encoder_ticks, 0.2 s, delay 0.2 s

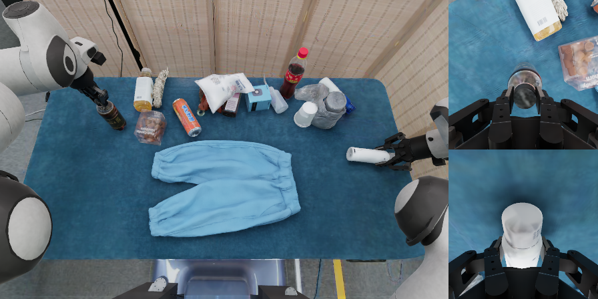R joints -26 51 -19 -83 42 105 -12, 545 -582 27, 4 53 -85, -100 8 0, 46. L joints 9 29 5 -95 -3 124 -6, 664 398 174, 0 0 -100, -42 -91 0, 28. Camera 229 -20 847, 37 0 -93, 2 -100 0
1757,2630,1829,1107,2528,3241,1910,46,2148,2379,2101,972,2018,3455,1979,28

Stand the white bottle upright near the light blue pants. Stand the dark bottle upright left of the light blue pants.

1803,2528,1802,994,2503,3271,1925,6,2145,2333,2103,946,2022,3434,1977,0
